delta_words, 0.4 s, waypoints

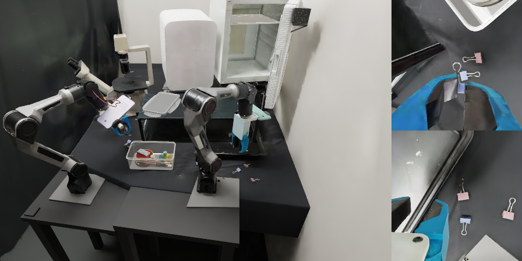R 207 715 868, 10 99 6, 52 0 -85, 32. L -329 693 961, 27 92 28, -63 39 -68, 13. Camera 786, 1 58 81, 100 -1 0

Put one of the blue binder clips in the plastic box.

R right 0 tipaway 0 open 1 L right 110 up 24 near 89 tipnear 1 cw 7 tipright 13 close 13
